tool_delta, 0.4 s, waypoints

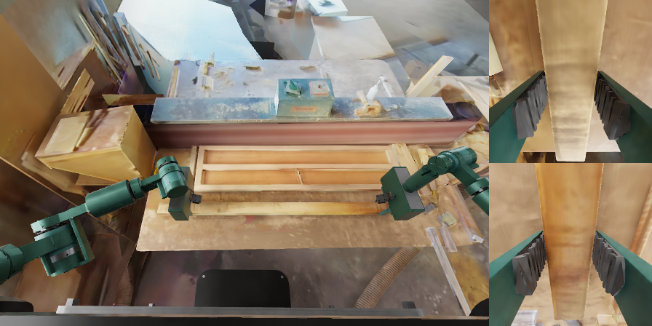R 508 805 318, 0 100 1, -1 -1 100, 41. L -197 807 316, -1 100 0, 0 0 -100, 41. Base. Camera 852, 0 85 53, 100 -1 0

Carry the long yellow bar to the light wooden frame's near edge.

R465500516500500500459 L535498514500500500459 B500500500
